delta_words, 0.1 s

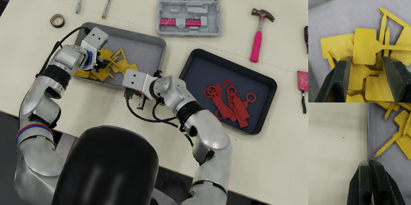R -54 887 321, -59 77 24, 26 -11 96, 3. L -159 901 425, 28 88 39, 81 0 -58, 40. Camera 925, 0 95 31, 100 0 0

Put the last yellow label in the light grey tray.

R right 0 close 3 L up 1 tipaway 0 open 1
